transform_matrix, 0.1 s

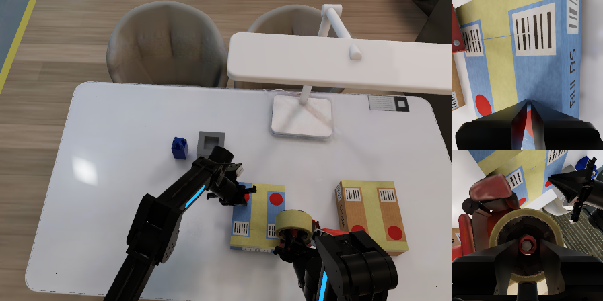R 328 -189 175, 87 18 -46, 13 82 56, 23. L 455 -65 76, -10 -57 -82, 12 81 -58, 0. Camera 67 -26 1104, 49 2 -87, 3 -100 -1
right matrix: -0.474 0.131 0.871 0.328 0.550 0.816 0.177 -0.189 -0.687 0.563 -0.459 0.175; gripper: 0.023
left matrix: -0.987 0.124 -0.101 0.455 0.160 0.806 -0.570 -0.065 0.011 -0.579 -0.815 0.076; gripper: 0.000

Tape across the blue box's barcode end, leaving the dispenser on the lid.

right matrix: -0.507 0.091 0.857 0.322 0.513 0.831 0.216 -0.212 -0.692 0.549 -0.468 0.179; gripper: 0.000
left matrix: -0.987 0.122 -0.104 0.454 0.160 0.813 -0.560 -0.064 0.016 -0.569 -0.822 0.074
